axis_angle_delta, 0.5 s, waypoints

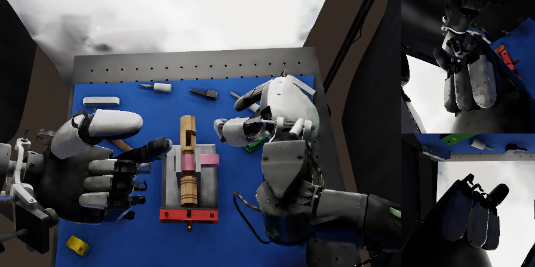R 503 -39 104, 60 76 -24, -76 64 12, 33, tips 47 103 66, 49 44 73, 27 75 4, 40 74 -11, 54 71 -26. L 374 69 283, 60 -71 37, -6 -50 -87, 36, tips 29 -107 73, 29 -46 75, 13 -73 13, 26 -76 -3, 41 -77 -15. Camera 174 17 684, 46 -1 -89, -2 -100 0

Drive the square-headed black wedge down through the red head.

right position: 8.6 2.3 -3.9; rotation: -0.79 0.27 0.55 34.7; gripper: 3.1; thumb: 0.0 -0.1 0.0; index: 0.0 0.1 0.0
left position: 0.0 0.0 0.0; rotation: -0.09 -0.27 -0.96 0.1; gripper: 4.2; thumb: 0.0 0.0 0.0; index: 0.0 0.0 0.0
